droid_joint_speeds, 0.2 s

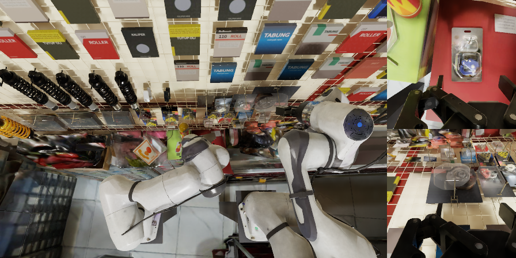R joints -4 -63 -8 -159 -3 125 -8, 348 -337 868, 48 0 -88, 1 100 0, 88. L joints -68 76 17 -113 8 193 95, 350 -53 175, 26 6 -96, 22 -98 0, 88. Camera 32 20 1640, 30 1 -95, -1 -100 -1

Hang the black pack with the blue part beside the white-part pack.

[0.00, 0.00, 0.00, 0.00, 0.00, 0.00, 0.00, 0.00, 0.00, 0.40, 0.02, 0.47, -0.04, -0.09, -0.05, 0.00]
